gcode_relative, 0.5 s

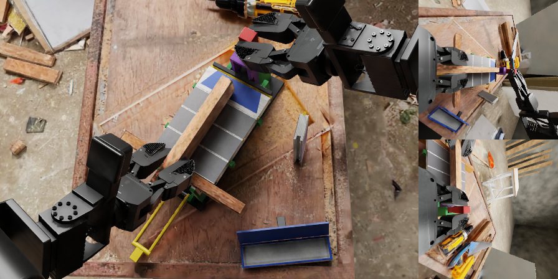R 546 -125 180, 70 57 -43, 63 -77 -1, 22. L 408 54 130, 47 -57 -68, -77 -64 0, 21. Camera 141 -52 849, 36 5 -93, -29 -94 -17

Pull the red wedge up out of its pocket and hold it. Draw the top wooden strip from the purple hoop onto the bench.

T1 G91 G1 X-9.8 Y-7.8 Z34.8 A0.0 B-0.3 C0.1 S5.7
T2 G91 G1 X42.9 Y26.7 Z14.0 A-0.1 B0.0 C1.4 S5.1
